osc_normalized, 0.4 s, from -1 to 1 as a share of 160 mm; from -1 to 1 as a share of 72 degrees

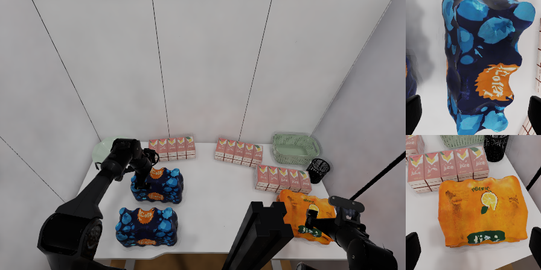R 139 -349 274, 68 -20 -71, -29 -96 -1, 99. L 329 234 210, 22 -12 -97, 97 -2 23, 99. Camera -115 51 891, 70 -2 -72, 0 -100 3

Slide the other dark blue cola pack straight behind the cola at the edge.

[0.000, 0.000, 0.000, 0.000, 0.000, 0.000, -1.00, 0.120, -0.018, -0.141, 0.048, 0.044, -0.013, -1.00]
